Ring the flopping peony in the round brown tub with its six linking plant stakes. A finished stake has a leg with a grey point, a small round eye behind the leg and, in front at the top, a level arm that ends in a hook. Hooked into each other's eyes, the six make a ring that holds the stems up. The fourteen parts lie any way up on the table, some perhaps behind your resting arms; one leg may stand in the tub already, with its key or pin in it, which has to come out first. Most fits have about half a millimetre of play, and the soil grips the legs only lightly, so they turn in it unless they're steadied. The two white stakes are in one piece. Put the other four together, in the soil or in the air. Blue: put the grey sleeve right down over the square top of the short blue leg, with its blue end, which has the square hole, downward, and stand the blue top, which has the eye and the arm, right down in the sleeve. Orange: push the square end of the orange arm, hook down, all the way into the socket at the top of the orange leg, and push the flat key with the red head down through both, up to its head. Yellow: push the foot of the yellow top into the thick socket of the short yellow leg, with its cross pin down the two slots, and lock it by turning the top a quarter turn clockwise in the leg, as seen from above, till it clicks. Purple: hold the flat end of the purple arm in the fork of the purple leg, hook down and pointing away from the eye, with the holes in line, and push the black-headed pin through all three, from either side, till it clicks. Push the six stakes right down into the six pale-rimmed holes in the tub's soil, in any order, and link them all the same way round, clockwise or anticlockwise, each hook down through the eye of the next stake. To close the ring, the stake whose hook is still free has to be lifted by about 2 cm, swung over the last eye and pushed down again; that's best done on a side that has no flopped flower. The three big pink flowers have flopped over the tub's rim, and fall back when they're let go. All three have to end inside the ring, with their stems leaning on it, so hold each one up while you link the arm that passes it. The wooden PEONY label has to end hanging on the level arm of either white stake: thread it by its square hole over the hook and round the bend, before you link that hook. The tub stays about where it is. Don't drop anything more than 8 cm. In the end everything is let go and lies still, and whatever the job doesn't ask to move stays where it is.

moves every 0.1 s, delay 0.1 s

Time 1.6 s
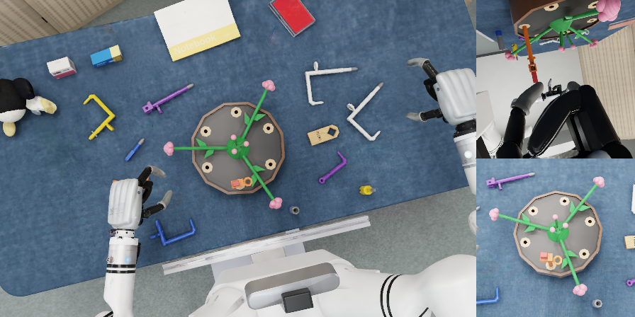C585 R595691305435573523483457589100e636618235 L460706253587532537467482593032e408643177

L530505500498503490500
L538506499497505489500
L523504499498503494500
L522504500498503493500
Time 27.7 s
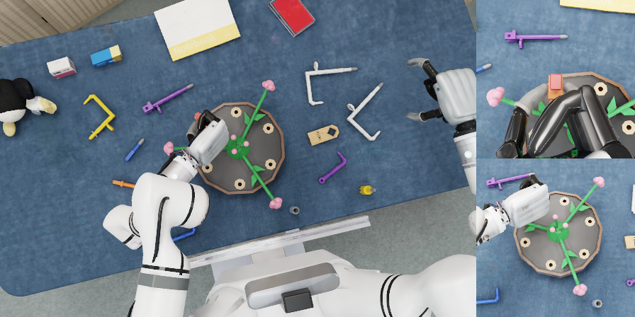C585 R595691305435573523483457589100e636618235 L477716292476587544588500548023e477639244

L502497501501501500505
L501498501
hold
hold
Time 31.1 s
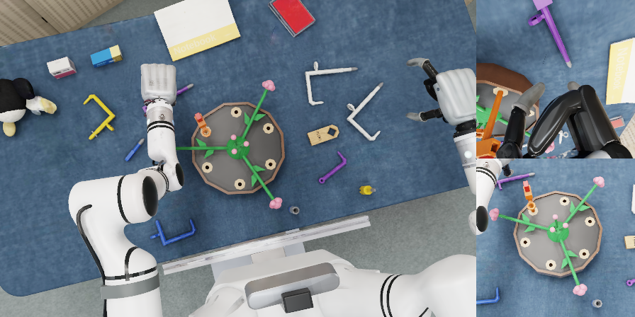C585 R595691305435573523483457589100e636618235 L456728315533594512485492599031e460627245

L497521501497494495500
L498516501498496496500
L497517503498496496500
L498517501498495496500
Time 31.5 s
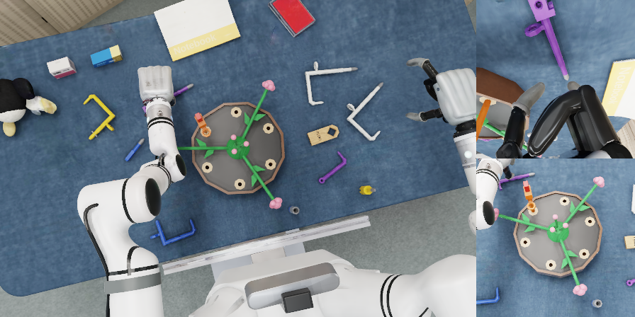C585 R595691305435573523483457589100e636618235 L454736317539591512476497597031e459634245

L498514501498496497500
L499512501498497497500
L499510500499497498500
L499509499499498498500
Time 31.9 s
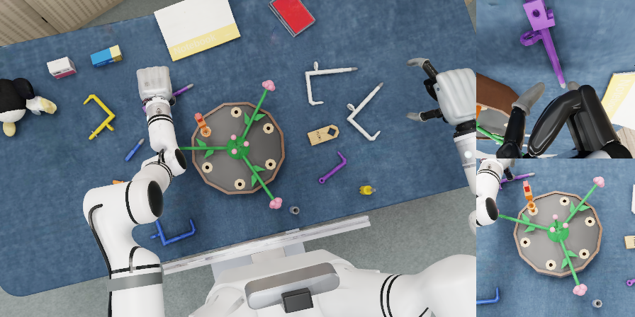C585 R595691305435573523483457589100e636618235 L453741318542590513471500596031e459639244

L499509500499498498500
L499508501499498498500
L500508500
L500505499
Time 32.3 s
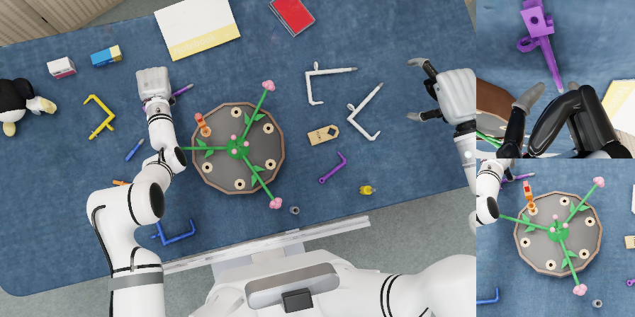C585 R595691305435573523483457589100e636618235 L452744319544589514468501595031e459642243

L500503498
L500502499
hold
hold
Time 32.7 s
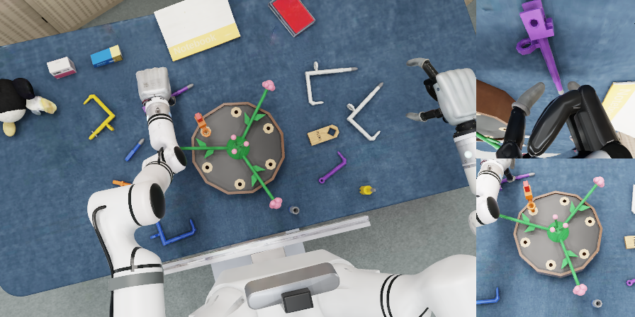C585 R595691305435573523483457589100e636618235 L452744319544589513468501595031e459643243

L501501498
hold
hold
hold
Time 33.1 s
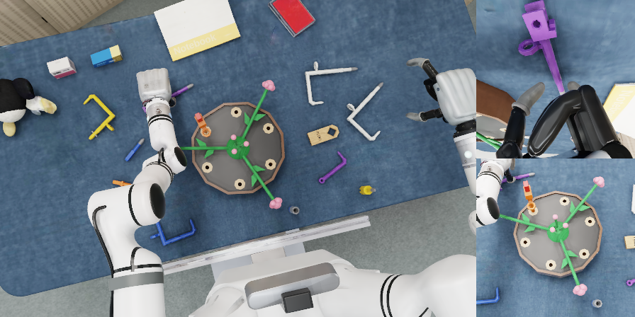C585 R595691305435573523483457589100e636618235 L452745318544589513468502595031e459643243

hold
L500501501500499500491
L500503501500499500491
L502505500
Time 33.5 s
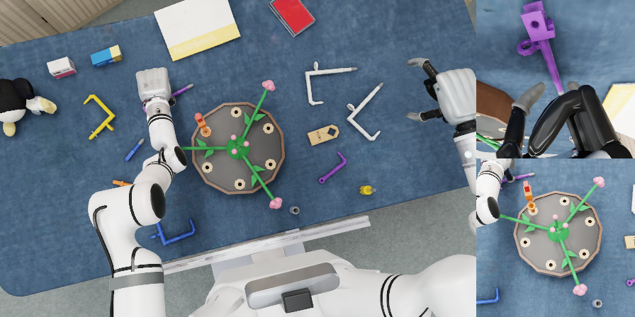C585 R595691305435573523483457589100e636618235 L452745319544589514467501595030e459643243

L502506498
L501505498
L500505499
L500506499
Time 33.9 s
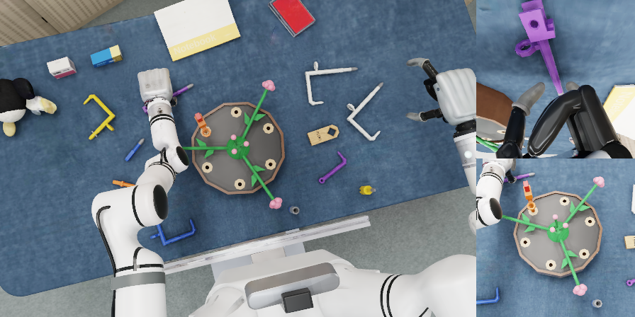C585 R595691305435573523483457589100e636618235 L453746319544589514467501595028e460645242

L500506498
L501506498
L500505499
L500506499
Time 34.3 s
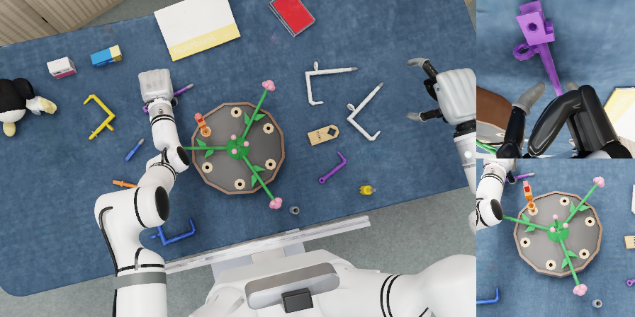C585 R595691305435573523483457589100e636618235 L453748319544589514467501595028e460647242

L500506498
L501506498
L500506499
L500506499
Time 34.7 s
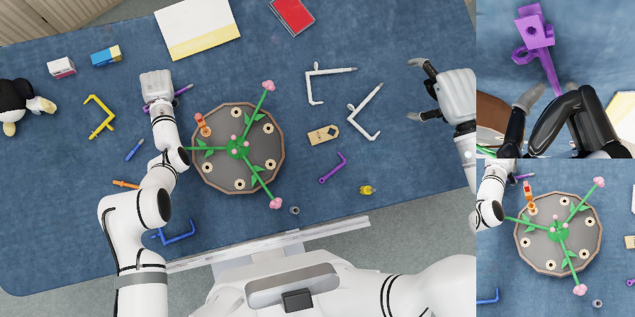C585 R595691305435573523483457589100e636618235 L453749319544589514467501595028e461649241

L500506498
L501506498
L500505499
L500505498
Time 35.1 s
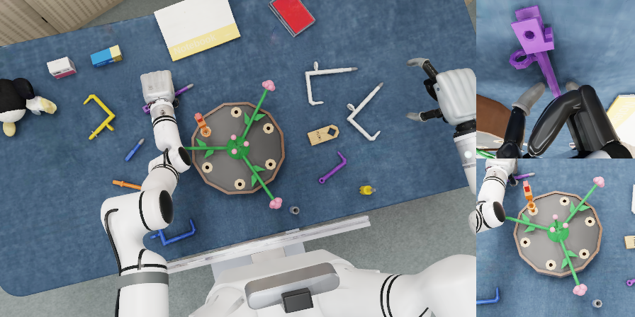C585 R595691305435573523483457589100e636618235 L453751319544589514467501595028e461651240

L500506498
L500506498
L500506498e495506496
L500500500500500500500
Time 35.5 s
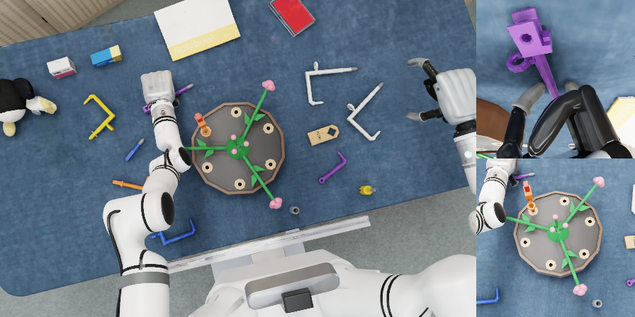C585 R595691305435573523483457589100e636618235 L453752320543589514467501595027e461653239

L500500500500500500500
hold
hold
hold
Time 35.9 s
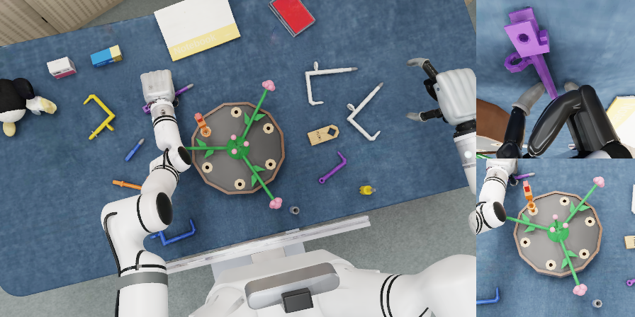C585 R595691305435573523483457589100e636618235 L453752320543589515467500595026e460653239

hold
L501501496499501499500
L502501494498501498500
L501500496
L501501498
